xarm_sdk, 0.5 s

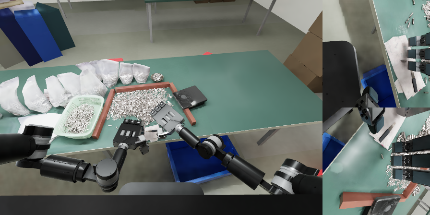R 505 -2 69, 15 -14 -98, -99 -6 -14, 48, tips -110 -63 133, -113 -117 134, -88 -135 133, -66 -155 126. L 408 107 47, -22 -7 -97, 83 50 -23, 105, tips -112 46 142, -152 164 132, -127 186 132, -101 204 124. Base. Camera 43 0 808, 63 0 -77, 0 -100 0
right.set_servo_cartesian([505.2, -1.7, 69.2, -171.6, -8.6, -87.7])
right.set_gripper_position(355)
right.move_thumb(-109.8, -62.7, 132.5)
right.move_index(-113.0, -116.9, 133.5)
right.move_middle(-87.9, -134.9, 132.9)
right.move_ring(-65.5, -155.0, 125.9)
left.set_servo_cartesian([408.4, 107.4, 47.4, -166.9, -3.3, 120.4])
left.set_gripper_position(785)
left.move_thumb(-111.6, 46.5, 142.1)
left.move_index(-151.8, 164.0, 132.2)
left.move_middle(-127.2, 186.1, 132.1)
left.move_ring(-100.5, 204.2, 124.3)
base.move(0.0, 0.0, 0.0)

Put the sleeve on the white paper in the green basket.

right.set_servo_cartesian([441.7, -86.1, 104.6, -172.1, -9.8, -87.7])
right.set_gripper_position(593)
right.move_thumb(-109.9, -53.0, 138.6)
right.move_index(-134.2, -142.5, 137.2)
right.move_middle(-108.8, -162.1, 137.0)
right.move_ring(-84.9, -182.1, 129.0)
left.set_servo_cartesian([407.0, 106.9, 45.6, -166.9, -3.3, 120.4])
left.set_gripper_position(778)
left.move_thumb(-111.6, 46.6, 142.1)
left.move_index(-151.4, 163.5, 132.4)
left.move_middle(-127.1, 186.0, 132.2)
left.move_ring(-100.4, 203.9, 124.4)
base.move(0.0, 0.0, -0.1)
